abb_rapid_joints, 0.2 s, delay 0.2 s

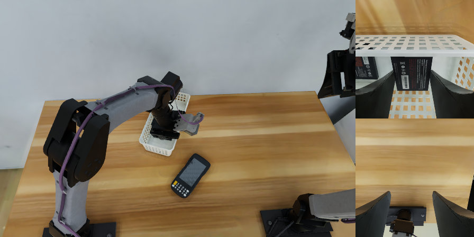R joints -11 84 111 -88 -5 -10, 269 -373 322, 48 0 -88, 0 -100 0, 59. L joints -37 120 92 -55 17 73, 321 64 53, -8 -31 -95, -93 35 -3, 49. Camera -47 72 742, 52 -7 -85, -8 -100 4
T_ROB_R: MoveAbsJ [-11.2,84.3,110.6,-88.0,-5.4,-9.9], vmax, fine, tool0;
T_ROB_R: g_MoveTo 59.1;
T_ROB_L: MoveAbsJ [-37.3,120.0,92.4,-55.4,17.2,72.8], vmax, fine, tool0;
T_ROB_L: g_MoveTo 49.0;

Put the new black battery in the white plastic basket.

T_ROB_R: g_MoveTo 59.7;
T_ROB_L: MoveAbsJ [-37.2,121.8,90.0,-54.3,17.4,72.8], vmax, fine, tool0;
T_ROB_L: g_MoveTo 6.0;
